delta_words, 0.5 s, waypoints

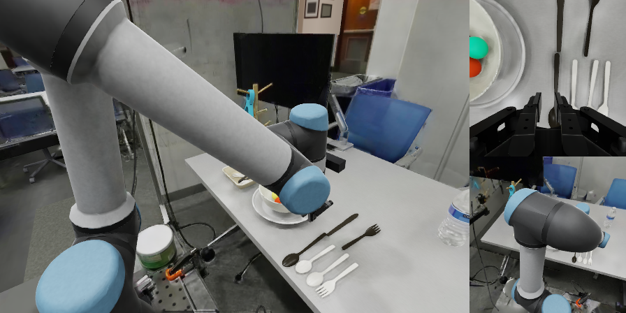R 175 456 480, 11 99 6, 57 -1 -82, 18. Camera 575, -3 49 87, 100 5 0

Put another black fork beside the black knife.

R left 95 up 2 away 233 tipnear 5 ccw 8 tipleft 2 close 1
